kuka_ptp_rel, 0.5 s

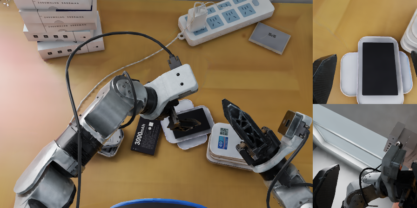R joints -5 -22 0 -3 91 28 38, 301 -97 185, 68 61 41, 52 -1 -85, 72. L joints -57 22 -38 20 -16 44 -45, 355 -39 64, 23 -70 -67, -94 -34 3, 72. Camera 42 8 739, 42 2 -91, 4 -100 0

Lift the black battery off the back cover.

R: PTP_REL {A1 0.08, A2 -0.53, A3 -0.44, A4 0.23, A5 0.44, A6 0.41, A7 0.34}
R: GRIP(71.8)
L: PTP_REL {A1 -0.18, A2 -1.36, A3 -0.41, A4 1.91, A5 0.45, A6 -0.71, A7 0.78}
L: GRIP(70.4)
